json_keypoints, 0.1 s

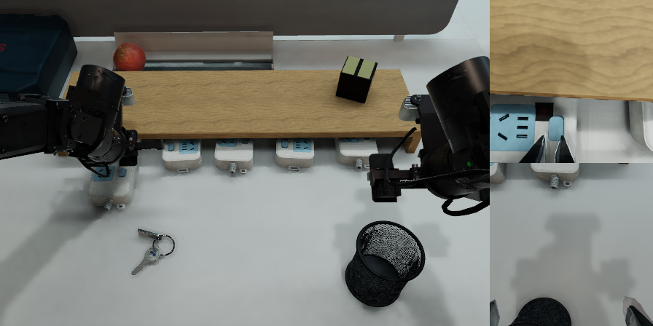R 296 -234 151, 45 0 -89, 1 -100 0, 87. L 444 215 47, 53 3 -85, 4 -100 -1, 11. Camera -37 0 607, 64 0 -77, -1 -100 0
{"right": {"points": [241.4, -234.1, 257.6, 295.4, -180.5, 150.6, 296.4, -287.2, 150.8]}, "left": {"points": [379.5, 211.3, 148.3, 444.1, 199.6, 46.7, 443.0, 230.3, 47.1]}}

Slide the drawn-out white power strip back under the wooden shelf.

{"right": {"points": [241.4, -234.1, 257.5, 295.4, -179.9, 150.4, 296.4, -287.7, 150.6]}, "left": {"points": [349.1, 217.4, 161.2, 416.4, 184.3, 60.7, 413.7, 256.8, 61.3]}}
